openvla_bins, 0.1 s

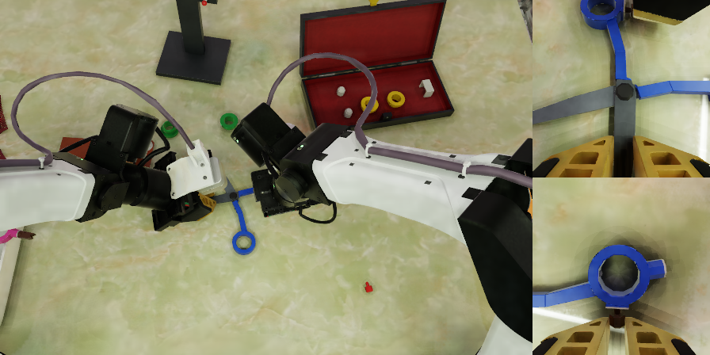R 25 28 752, -10 16 98, 97 -20 14, 9. L -93 35 743, 66 17 73, 23 88 -42, 12. Camera 707, 4 -42 -91

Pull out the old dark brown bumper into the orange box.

128 128 128 128 128 128 0 128 128 128 128 128 128 0
